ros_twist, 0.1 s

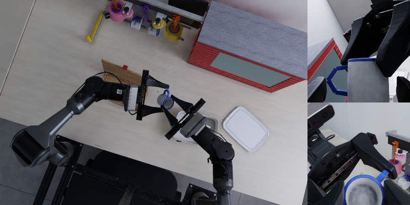R 293 -43 363, 41 91 -9, 91 -42 -5, 40. L 305 -19 344, 21 -98 -6, -89 -17 -41, 74. Camera 180 -35 1232, 12 4 -99, 34 -94 0

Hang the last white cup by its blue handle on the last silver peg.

right_twist: {linear: {x: 0.000, y: 0.000, z: 0.000}, angular: {x: 0.00, y: 0.00, z: 0.00}}
right_gripper: {position: 0.029}
left_twist: {linear: {x: -0.002, y: -0.004, z: 0.000}, angular: {x: 0.00, y: 0.00, z: 0.00}}
left_gripper: {position: 0.074}
